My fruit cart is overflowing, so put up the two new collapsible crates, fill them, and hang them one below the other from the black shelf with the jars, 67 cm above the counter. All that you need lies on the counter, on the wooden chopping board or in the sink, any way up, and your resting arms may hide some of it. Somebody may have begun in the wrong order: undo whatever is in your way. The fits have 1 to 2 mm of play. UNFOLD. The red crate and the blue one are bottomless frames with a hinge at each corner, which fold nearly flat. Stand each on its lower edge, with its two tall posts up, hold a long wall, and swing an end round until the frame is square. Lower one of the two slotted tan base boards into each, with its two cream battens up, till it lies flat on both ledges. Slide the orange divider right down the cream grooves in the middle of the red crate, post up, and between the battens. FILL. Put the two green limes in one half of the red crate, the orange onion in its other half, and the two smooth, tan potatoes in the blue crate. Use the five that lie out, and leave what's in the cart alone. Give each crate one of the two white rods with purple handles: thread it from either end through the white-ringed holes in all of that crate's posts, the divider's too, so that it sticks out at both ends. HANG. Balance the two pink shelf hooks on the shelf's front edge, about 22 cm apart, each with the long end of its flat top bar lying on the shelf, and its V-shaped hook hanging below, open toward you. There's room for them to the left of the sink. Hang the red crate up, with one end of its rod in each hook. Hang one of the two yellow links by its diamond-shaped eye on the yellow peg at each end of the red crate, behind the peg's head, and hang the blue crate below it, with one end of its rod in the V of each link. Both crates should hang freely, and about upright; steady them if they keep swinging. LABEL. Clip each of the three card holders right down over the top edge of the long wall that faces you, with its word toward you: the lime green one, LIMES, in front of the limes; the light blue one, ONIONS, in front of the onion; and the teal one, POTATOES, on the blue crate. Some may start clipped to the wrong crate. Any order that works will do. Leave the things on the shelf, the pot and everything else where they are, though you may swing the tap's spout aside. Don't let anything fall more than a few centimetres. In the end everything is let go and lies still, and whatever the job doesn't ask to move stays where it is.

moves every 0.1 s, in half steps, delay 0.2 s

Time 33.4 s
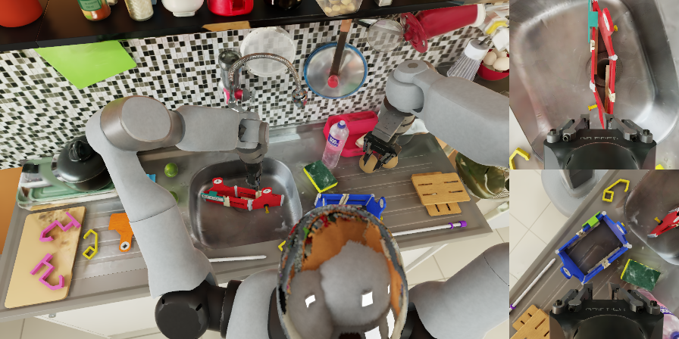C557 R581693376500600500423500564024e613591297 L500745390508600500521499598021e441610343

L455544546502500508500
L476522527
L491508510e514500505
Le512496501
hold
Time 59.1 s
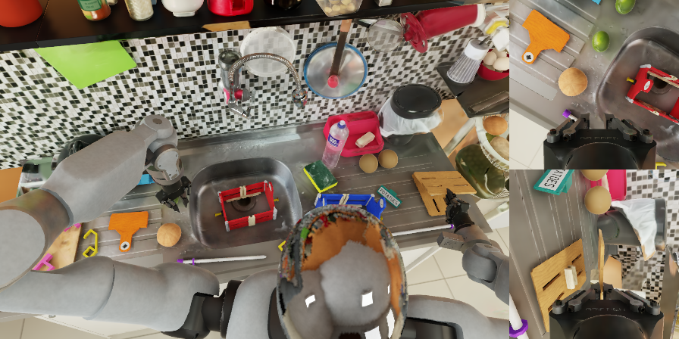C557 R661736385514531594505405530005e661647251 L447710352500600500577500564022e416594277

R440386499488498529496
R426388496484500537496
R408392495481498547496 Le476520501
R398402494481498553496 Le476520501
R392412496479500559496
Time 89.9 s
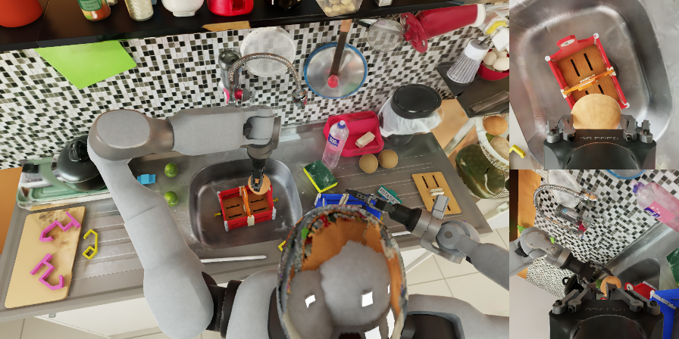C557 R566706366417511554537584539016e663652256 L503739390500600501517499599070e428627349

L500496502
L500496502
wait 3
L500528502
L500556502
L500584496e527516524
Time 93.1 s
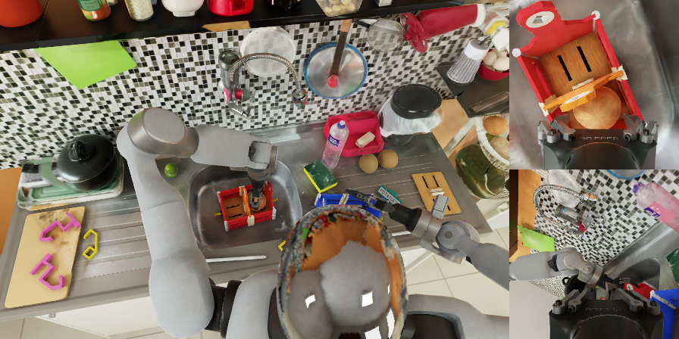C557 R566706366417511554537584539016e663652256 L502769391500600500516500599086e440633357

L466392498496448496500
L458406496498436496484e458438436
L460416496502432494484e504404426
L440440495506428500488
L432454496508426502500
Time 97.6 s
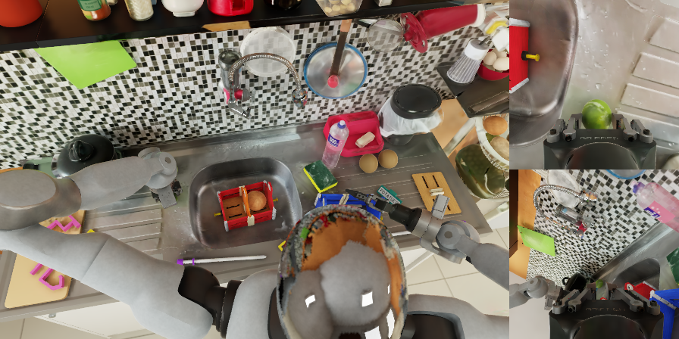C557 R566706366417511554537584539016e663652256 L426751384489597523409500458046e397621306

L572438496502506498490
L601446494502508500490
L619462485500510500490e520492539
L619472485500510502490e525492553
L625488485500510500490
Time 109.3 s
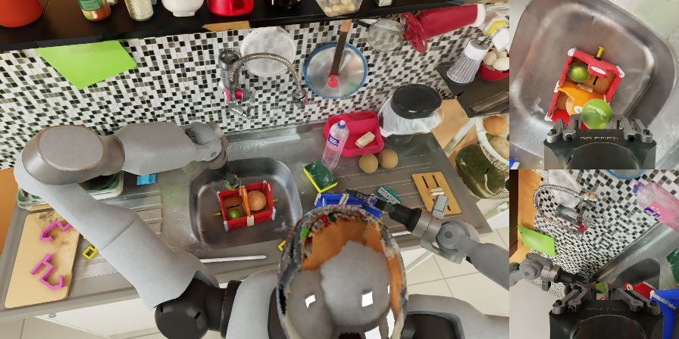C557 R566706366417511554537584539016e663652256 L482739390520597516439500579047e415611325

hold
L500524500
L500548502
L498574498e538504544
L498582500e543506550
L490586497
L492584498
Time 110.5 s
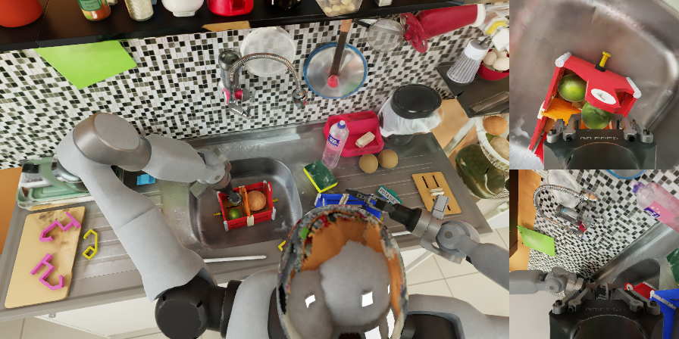C557 R566706366417511554537584539016e663652256 L482768390521597516439500579047e423621342

L496506502502500500517
L498500502500500500514
L498502500500500500505
L496502500
L496502500
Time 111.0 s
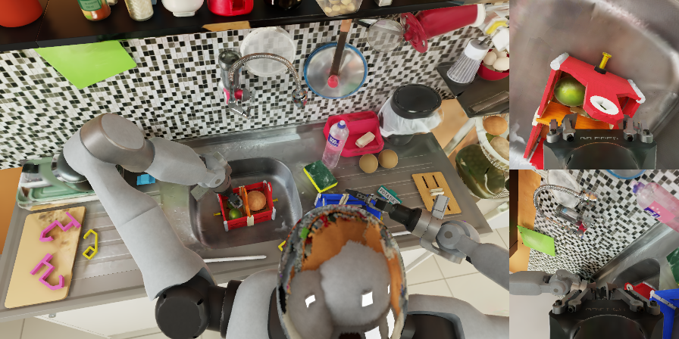C557 R566706366417511554537584539016e663652256 L483771391521596516439500579063e423624344

L496502498
hold
hold
hold
hold
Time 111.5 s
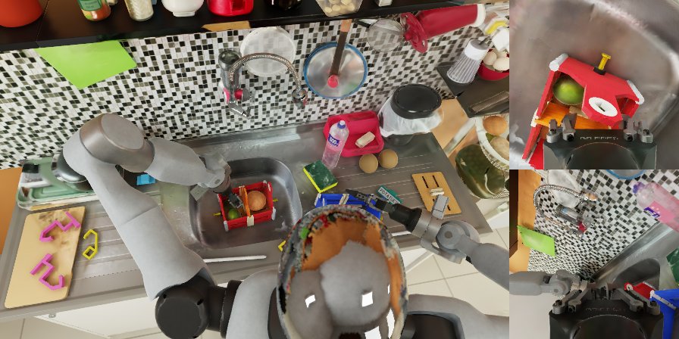C557 R566706366417511554537584539016e663654255 L482772391521596517439500579064e423624343

R500508492507486488500 L496478496
R503518484515474475500 L490456493
R511524487524466463520 L485424489500504502500
R509528482527458453520 L479406481500508502500
R511522489531456454514 L472396472502526504500
R508510494534456458500 L464398460502544508500
R507518488533454456500e500530564 L460410458501556512500e509428418
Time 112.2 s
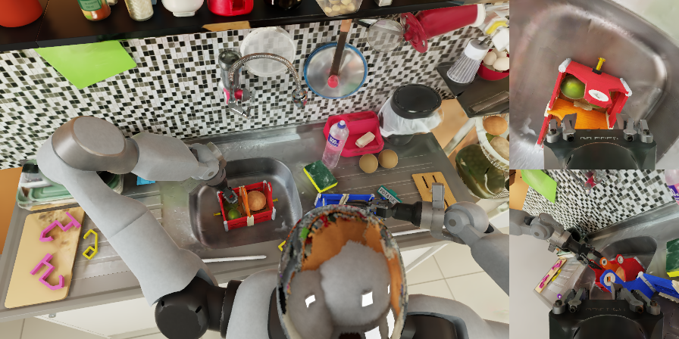C557 R566715358411533530545563564033e663672254 L478755387521597515445499583064e419614332

R505522482531454454500e506494568 L458420456501562514500e522434427
R507526478529452452500 L456432455501566514500
R503526478529452452500 L458440456501568514500
R499526478529452454500e498492566 L457446453501568514500
R497526474527452453500e501480562 L459448452501570514500
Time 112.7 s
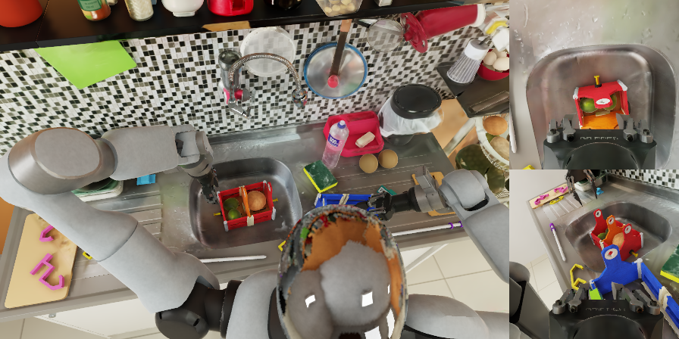C557 R570723354425566507529524593035e662685268 L468735376516599506498494600064e420599312

R499520478522462461500 L455446447501570514500
R495512484518470473500 L453444443501568512500
R499508490509484486500 L449438439501564512500e499480404
R496502494e504474504 L450436435501560512500e494490393
Re506466498 L457444448502538508500
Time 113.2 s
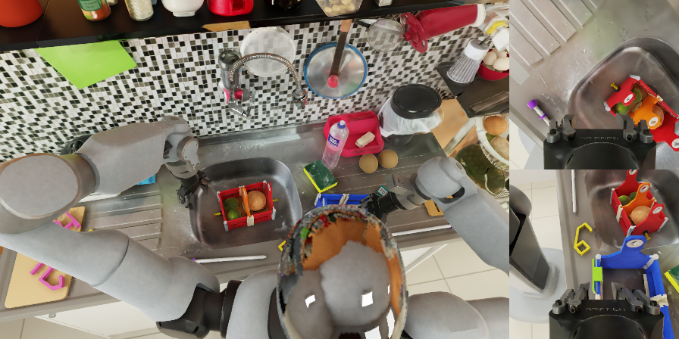C557 R571729349449586501501500600035e662683280 L456721362505600500559497581064e420593295

R504500500 L468456462502518502500
L483476481502506502500
L496492496e489508485
Le490508499
hold
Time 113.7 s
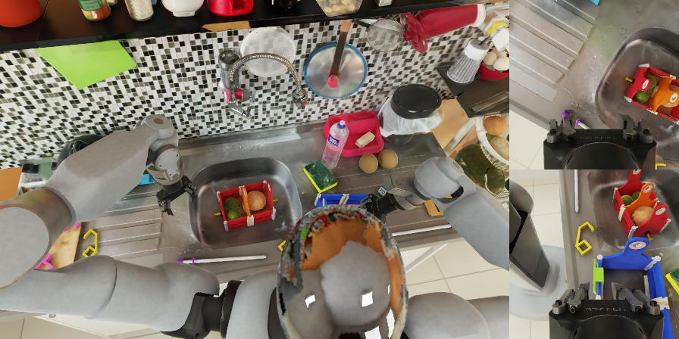C557 R570729349450587501500499600035e662680280 L448710352500600500577500564064e418593277

hold
hold
hold
hold
hold
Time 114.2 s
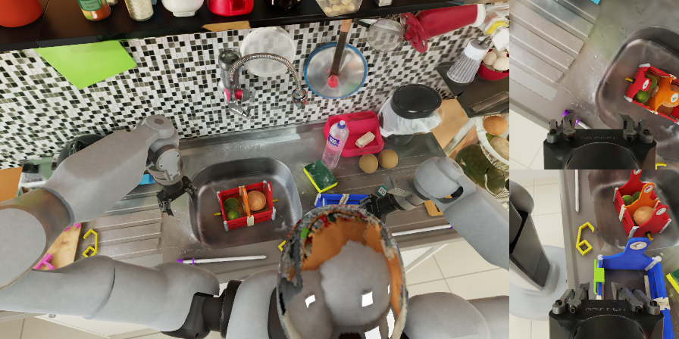C557 R570729349450587501500499600035e662680280 L448710352500600500577500564064e417594277

R488522499
R474544499502500500500
R466554494
R468550492500498498500e497502514
R474542495e499496514
R480532495
R488516497500498500474
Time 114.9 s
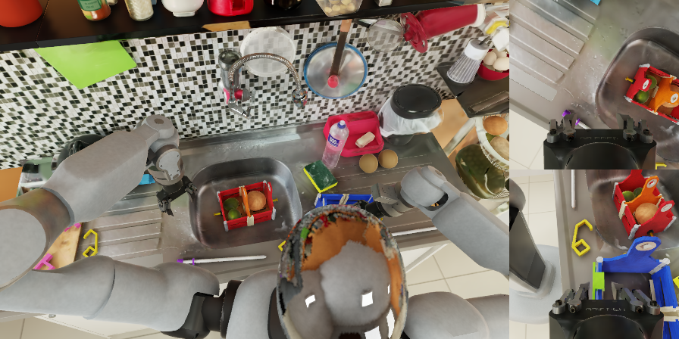C557 R565739349451587502500497600035e662681282 L448710352500600500577500564064e417594277

R494506498500500500474
R498502500500500500481
R498502500500500500490
R498502500500500502490
R498502500500500502490
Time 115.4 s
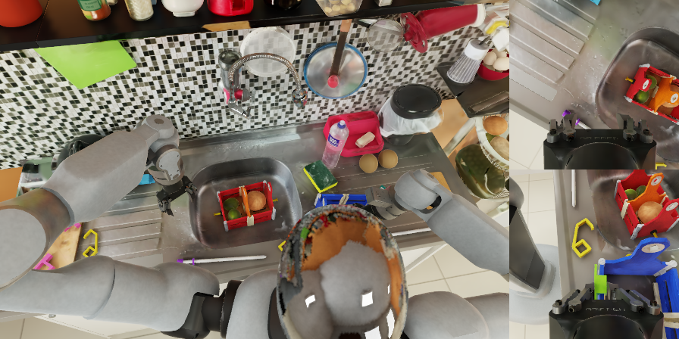C557 R563742349451587502500497600020e661681283 L448710352500600501577500564064e417594277

hold
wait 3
R500476500
R500452500
R500424504
R502412504
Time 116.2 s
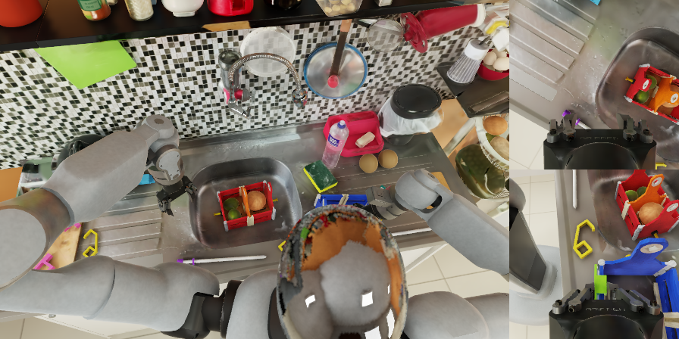C557 R563740348450587501500498600020e662680283 L448710352500600501577500564064e417594277

R514390499512496499490e511440491
R529376492518492495490
R527364487522490495490
R521358491526488495490
R502364496530486494490
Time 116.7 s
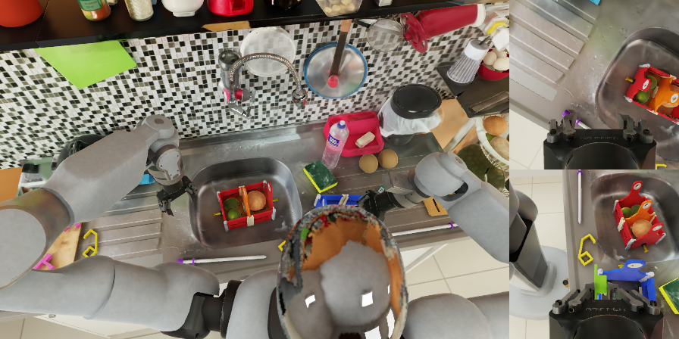C557 R566715346451587505497492600020e663670282 L448710352500600501577500564064e417594277

R482372499530484494490e497442518
R446410507523484491490e488400533
R423446518517486489490
R407500523505490488490
R398534526499492490490
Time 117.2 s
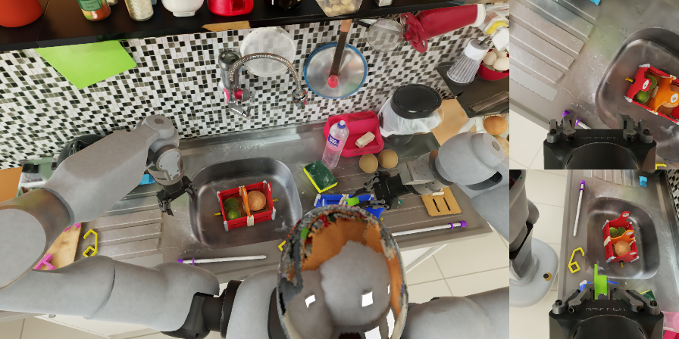C557 R560687346454587517484473595020e661655286 L448710352500600501577500564064e417594277

R400568526491494489490
R398582526486496491490e414412601
R404592529486498493490e408438607
R408594529486498493490
R406598525484498495490
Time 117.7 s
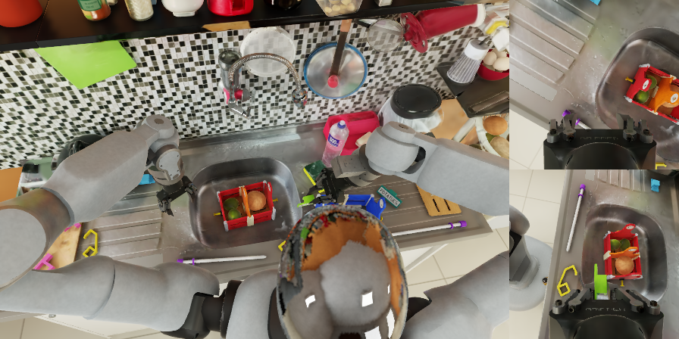C557 R534699354459590511477478595020e645630308 L448710352500600501577500564064e417594277

R404600525484498497490
R406600527486498497490e392514596
R408602527486500497490e387514584
R412604531488500495490
R412604529490500497490
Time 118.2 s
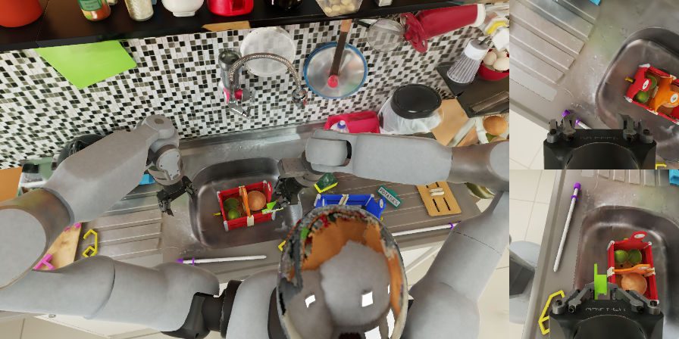C557 R510724360461592499475491596020e621631334 L448710352500600501577500564064e417594277

R412604529490500499490
R416604527490500499490e393556550
R433584524494500500490e410542533
R451564521496500498490
R473532515
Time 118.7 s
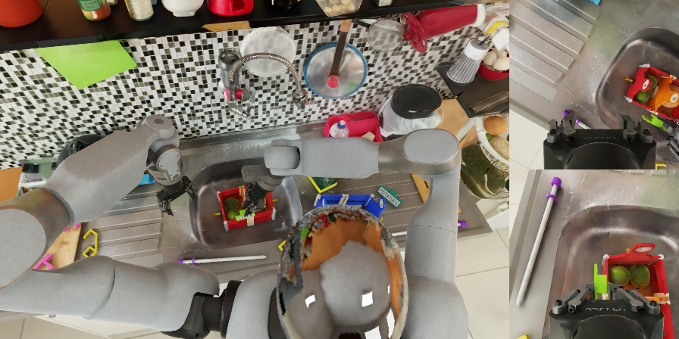C557 R489750367463592491475500597020e596643349 L448710352500600501577500564064e417594277

R490510503
R498496502
R498496500
R496496500
R496496500
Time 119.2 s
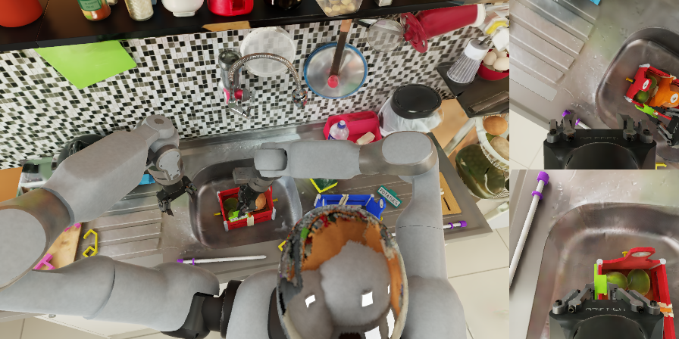C557 R484756369464593490475501597020e588648352 L448710352500600501577500564064e417594277

R498496500
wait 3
R500514498
R500528496500498498490
R500538496
R496538494
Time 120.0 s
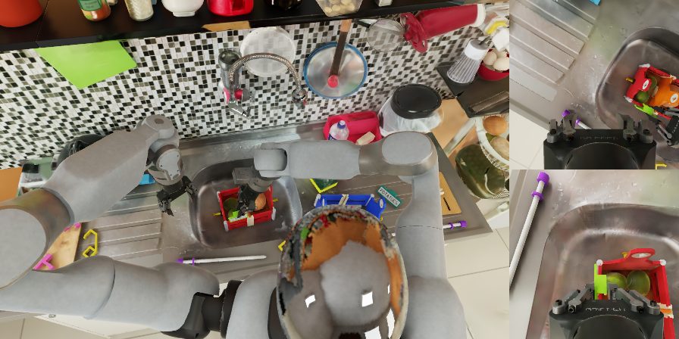C557 R484757369464593490475501597019e588649352 L448710352500600501577500564064e417594277

R498532498
R498526500
R498514500
R498506500
hold
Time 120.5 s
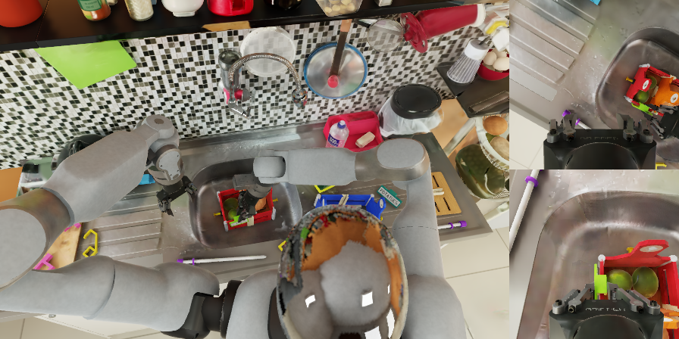C557 R484765369465593489474502597019e588657353 L448710352500600501577500564064e417594277

hold
R496504500500500508490
R494508500497500516490
R498514500497502520490
R498514500497502520490
R502510500497500510490
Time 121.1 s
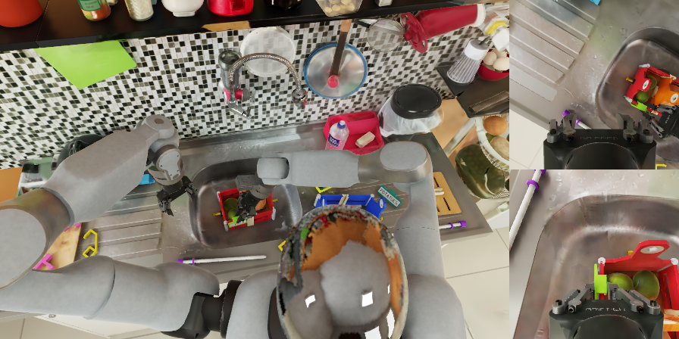C557 R483766368458590488474501596019e591660353 L448710352500600501577500564064e417594277

R504508500
R506508500
R506508500
R506508500
R504508500
R504508500
R506508500
R506508500
R506508500
R504508500
R504508500
R506508500
R506508500500500500516
R506508500500500500516
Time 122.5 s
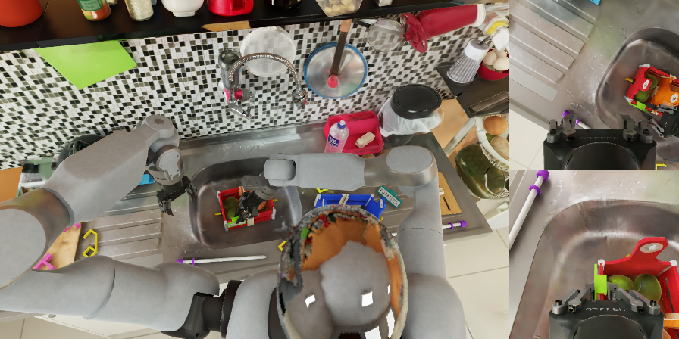C557 R482766368452586487474500597020e595663352 L448710352500600501577500564064e417594277

R504506500500502498513
R502500502500502500505
hold
hold
hold
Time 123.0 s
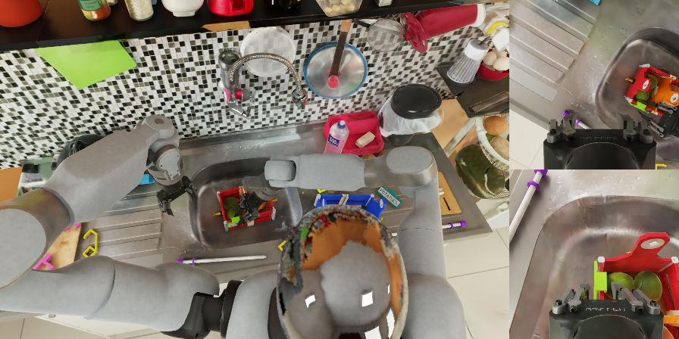C557 R483767368452587487474500597034e596663352 L448710352500600501577500564064e417594277

R510480503 L485508513500480498500
R522458507 L472516528500458498500
R543432510502500498500 L455526546498438500481
R560420507502500496500 L447532555500426502481
R582416499505502490500 L441534559500422502487
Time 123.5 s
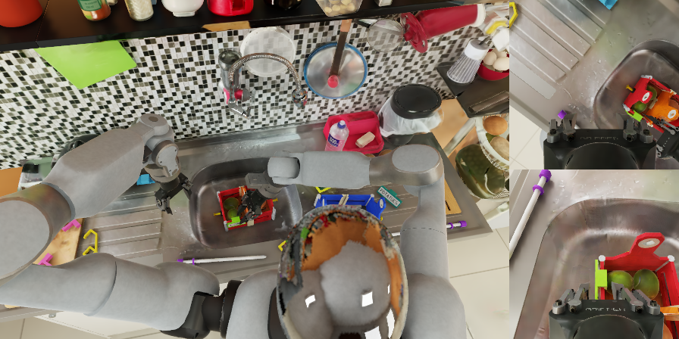C557 R486762369452587487474501597034e599660351 L445712356501600500562499578061e417593281

R597420491505502486500 L441532559500424502500
R603422484505502486500 L441532561500424500500
R605426484505502484500 L443532559500422500500e512506567
R609428482503502482500 L441532559500422502500e512508567
R607426486505502484500e542400430 L437532561500424504500
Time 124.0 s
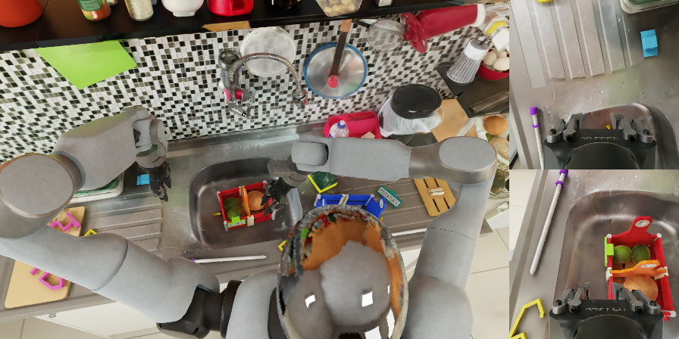C557 R509743367461591490476501597034e614641342 L432721371501600500497500600046e420593296

R609426488507504484500e539400420 L439532561500424502500
R613428486507504482500 L441532561500424500500
R611428486505504482500 L442530565502424500500
R609428486505504482500 L442532565502424502500e526520576
R607426488505504484500e521430405 L442532563500424502500e543516583
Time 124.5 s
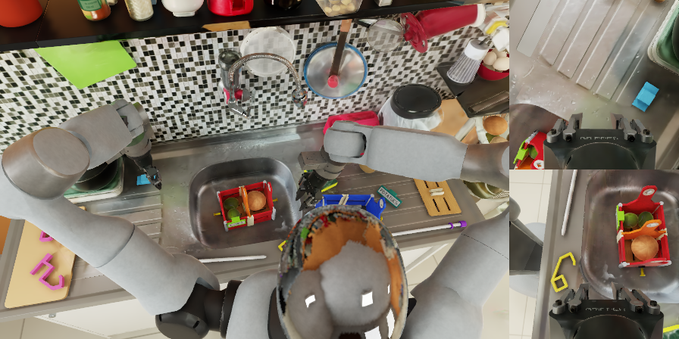C557 R536725363474596493478501598034e626621324 L418730385500600500432501574046e420599311

R607428486505504484500e516432401 L431530560498424506500
R611426488505504482500 L433530558500424504500
R611426488505502484500 L440530563502426502500e575532598
R605428490507504484500 L447522549500442504500e602526602
R603430488507504484500e503464408 L448514537500460508500
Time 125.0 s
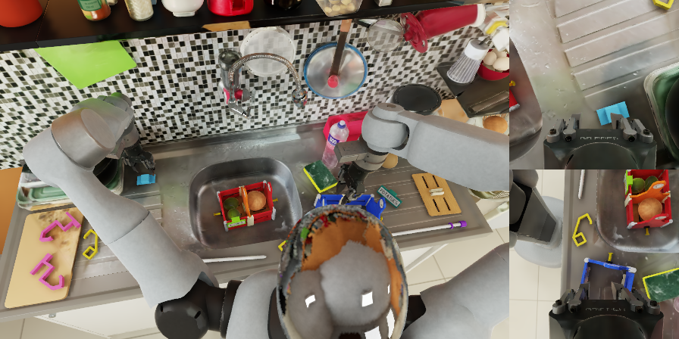C557 R563707358489599496480501598034e632607302 L406738400502600500401502511046e425606329

R581444489505502488500e490462425 L469506516500480504500
R564456494503504490500 L484502503500494504500e550514533
R534478498502504494500 L496498502e541508522
R512490503 L494500500
L496502498
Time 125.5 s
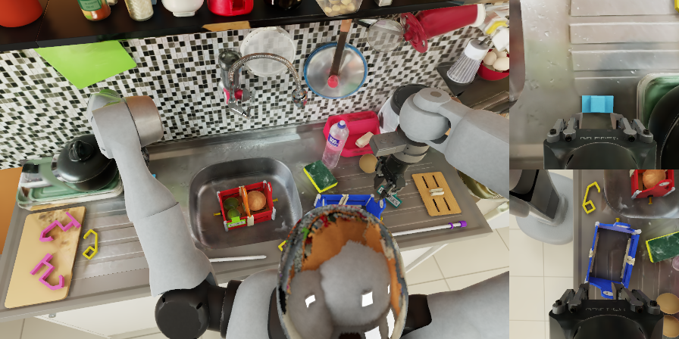C557 R583693355499600500483500598034e634600285 L399741406500600501401500486046e442611345

hold
hold
hold
hold
hold
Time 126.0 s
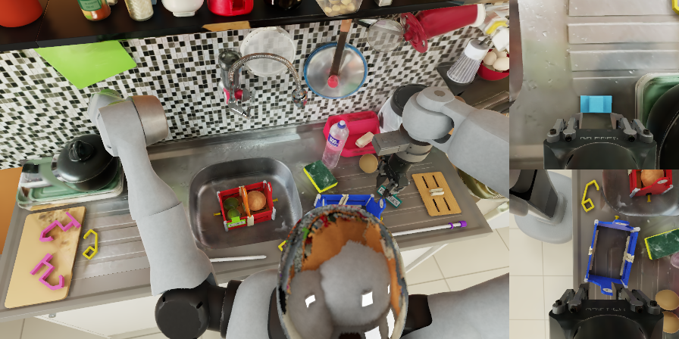C557 R584692355500600500483500599034e634600283 L399741406500600500401500486046e444612346

hold
L498526500
L498550498
L498562494
L500558496e516542535
L500548498e524538533
L496536498
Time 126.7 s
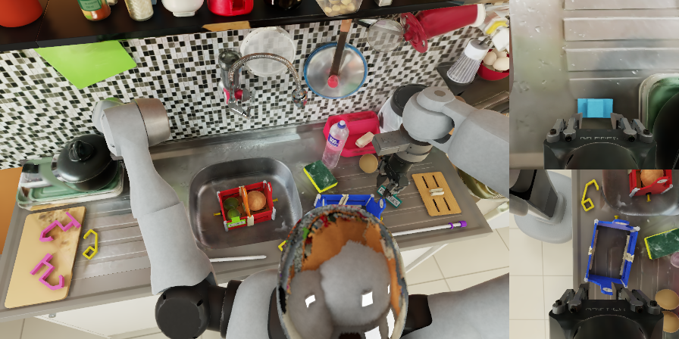C557 R584692355500600500483500599034e634600283 L398750406500600501401500486046e444616349

L496518502500500500470
L498506502500500500470
L500500504500500500479
L502500502500500500490
L502500502500500500489
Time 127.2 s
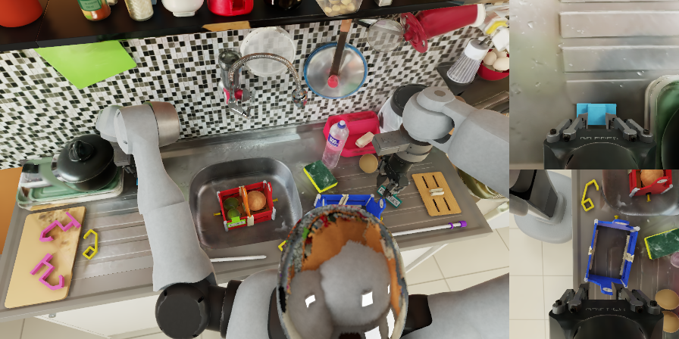C557 R584692355500600500483500599034e634600283 L398756406500600500401500486028e446621353

L502500500500500500489
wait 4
L500480500
L500462500
L498438502
L496428498e529468488
L496452500e524482495
L492484498
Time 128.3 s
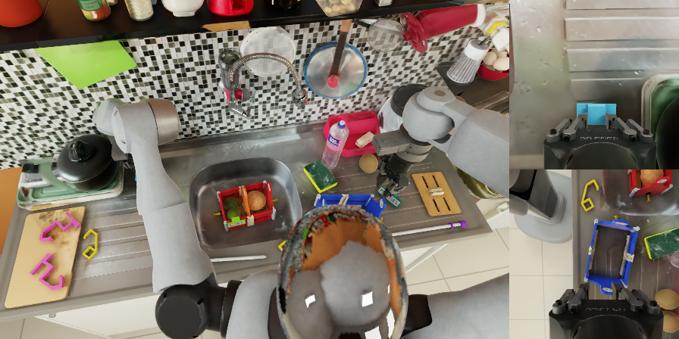C557 R584692356500600500483500599034e634600283 L399748406500600500401500486028e447617351

L494502494
L494502496
L494502496
L496500498
hold
hold
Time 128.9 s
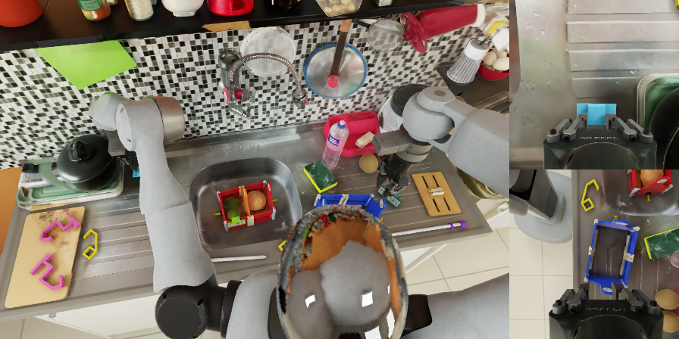C557 R584692356500600500483500599034e634601283 L398744406500600500401500486028e450615351

hold
R496502500500498502500e502502504
R490506499498496504500e506508508
R480510499498494506500e513516515
R470514498497492510500e521524521
R462516496497488516500e527534524
R456520496497486520500e533542526
R450520495497486522500e536552530
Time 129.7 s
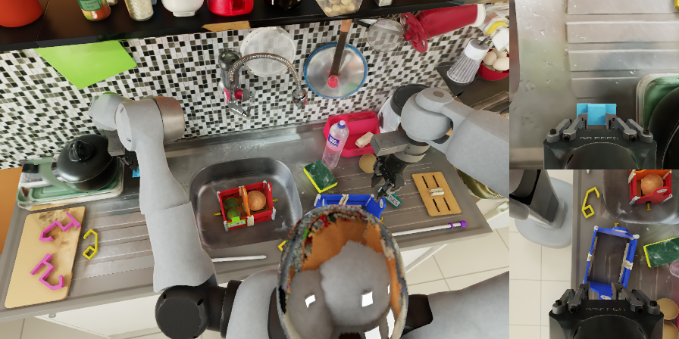C557 R580694356494600500479499598034e637604286 L398744406500600500401500486028e450615351

R444518495497486526500e540562532
R442516495496486528500e542572530
R444512495498486532500e545580525
R448506495500488534500e547588517
R456502496500492536500e546594507
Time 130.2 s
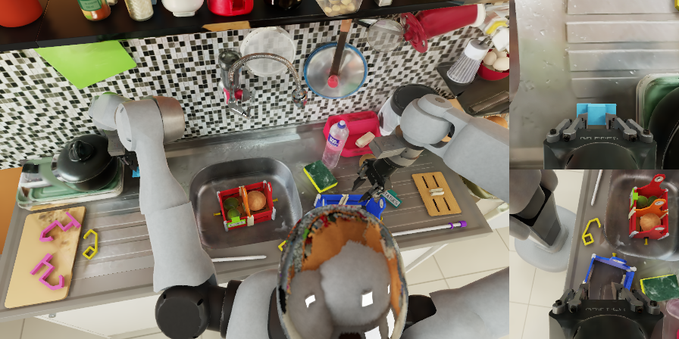C557 R568698355473596496469495595034e647619292 L398744406500600500401500486028e450615351

R464498500502494536500e544598498
R476494503502498536500e541602486
R488492505504504536500e540602472
R503490510506508534500e535598456
R521492511508512533500e529592442
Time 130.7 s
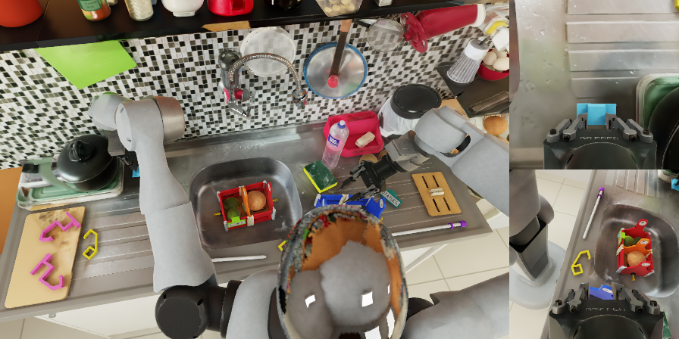C557 R559698356445584496468483593034e658642291 L398744406500600500401500486028e450615351

R539494514508516529500e524584429
R557498513509520525500e519570417
R571500512509524519500e511554408
R586504507507526510500e505538402
R596506501508526504500e498520400
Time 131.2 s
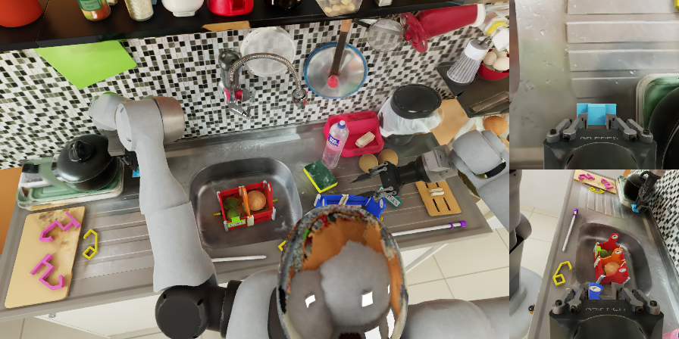C557 R568696360427567511487470594034e664662275 L398744406500600500401500486028e450615351

R602510496508526498500e492500395
R607510490508526492500e488480397
R607508482507524484500e481462405
R606504476505520478500e477436415
R600502472502516472500e472416426
